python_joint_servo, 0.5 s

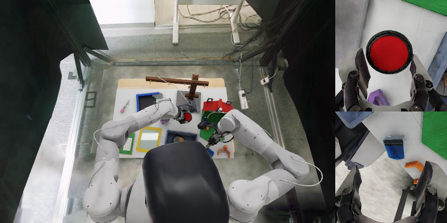R joints -32 -25 15 -108 0 -3 85, 302 -230 118, -22 24 -94, 67 -67 -33, 84. L joints 23 -83 6 -59 25 -23 -34, 477 -87 79, 12 -52 -84, -98 -19 -3, 65. Camera 29 17 1239, 39 1 -92, 0 -100 -1
right.servo_j([-0.562, -0.440, 0.262, -1.881, 0.004, -0.044, 1.482])
right.gripper.move(0.084)
left.servo_j([0.401, -1.452, 0.107, -1.029, 0.442, -0.404, -0.595])
left.gripper.move(0.065)

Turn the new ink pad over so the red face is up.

right.servo_j([-0.446, -0.577, 0.016, -1.965, -0.231, 0.114, 1.505])
right.gripper.move(0.085)
left.servo_j([0.423, -1.760, 0.171, -0.598, 0.417, -0.558, -0.721])
left.gripper.move(0.025)
